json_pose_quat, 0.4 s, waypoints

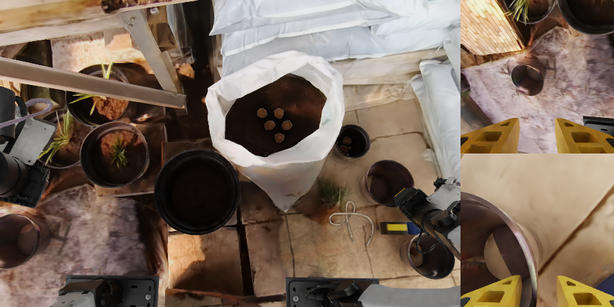R 222 -488 88, 40 -13 -91, -66 -73 -19, 25. L 230 334 390, 7 40 -92, -25 -88 -40, 25. Camera 166 -21 881, 22 1 -97, 1 -100 -1
{"right": {"position": [0.222, -0.488, 0.088], "rotation": [0.017, -0.905, 0.368, -0.214], "gripper": 0.025}, "left": {"position": [0.230, 0.334, 0.390], "rotation": [0.205, -0.970, 0.128, -0.007], "gripper": 0.025}}

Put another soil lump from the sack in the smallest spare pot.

{"right": {"position": [0.209, -0.489, 0.130], "rotation": [0.006, -0.902, 0.365, -0.229], "gripper": 0.026}, "left": {"gripper": 0.026}}
